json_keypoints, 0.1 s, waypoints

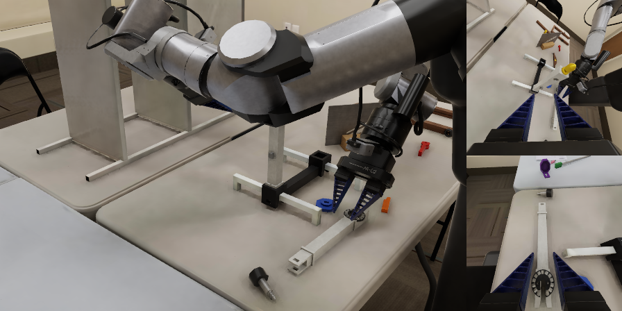R 210 79 52, 2 75 -66, 100 -2 1, 41. L 419 165 261, -14 -78 -61, -86 -21 47, 43. Camera -206 912 640, 58 -68 -45, -76 -65 0
{"right": {"points": [207.8, -11.3, 130.9, 179.8, 79.4, 51.5, 240.7, 78.1, 51.8]}, "left": {"points": [435.7, 259.1, 333.5, 391.6, 158.6, 275.6, 445.7, 171.5, 246.2]}}

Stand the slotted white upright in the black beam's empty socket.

{"right": {"points": [205.9, -11.0, 130.1, 177.7, 79.5, 50.5, 238.6, 78.1, 50.6]}, "left": {"points": [435.0, 259.1, 333.2, 391.1, 158.4, 275.6, 445.0, 171.2, 246.3]}}
